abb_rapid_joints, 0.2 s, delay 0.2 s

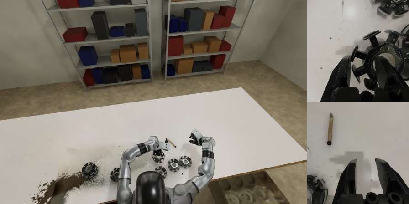R joints -66 -66 39 49 30 30 68, 373 -289 86, 48 41 -77, 64 -77 -1, 28. L joints -104 20 -83 25 -39 51 -63, 294 -47 61, -7 -23 -97, -99 17 3, 31. Camera -101 -18 992, 70 0 -72, -2 -100 -2
T_ROB_R: MoveAbsJ [-65.6,-65.9,39.0,49.3,30.5,29.9,68.2], vmax, fine, tool0;
T_ROB_R: g_MoveTo 27.8;
T_ROB_L: MoveAbsJ [-104.1,20.0,-82.9,25.2,-39.0,51.2,-63.5], vmax, fine, tool0;
T_ROB_L: g_MoveTo 31.2;

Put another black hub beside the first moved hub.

T_ROB_R: g_MoveTo 27.2;
T_ROB_L: MoveAbsJ [-98.2,12.0,-85.1,38.1,-35.6,45.3,-60.2], vmax, fine, tool0;
T_ROB_L: g_MoveTo 16.7;
